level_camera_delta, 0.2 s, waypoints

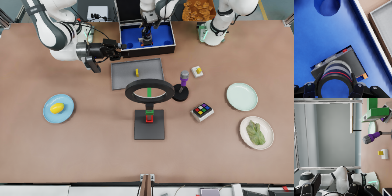R -112 587 451, 100 0 1, 0 100 1, 54. L -9 831 773, -2 100 0, -41 -1 -91, 57. Camera 943, -1 94 33, 100 1 0

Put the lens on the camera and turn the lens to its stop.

R500500500500500499499 L499502501500500500460
